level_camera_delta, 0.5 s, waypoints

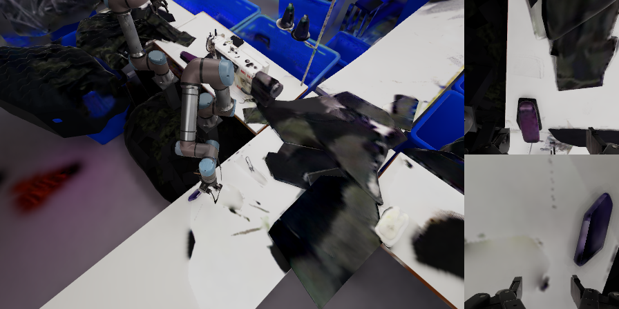R -131 1286 431, 0 100 0, -88 0 47, 60. L -559 1103 1827, 45 82 -36, 62 1 79, 87. Camera 1360, -1 89 45, 100 1 0

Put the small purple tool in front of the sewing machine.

R400498475500529500501 L500500500500500500501
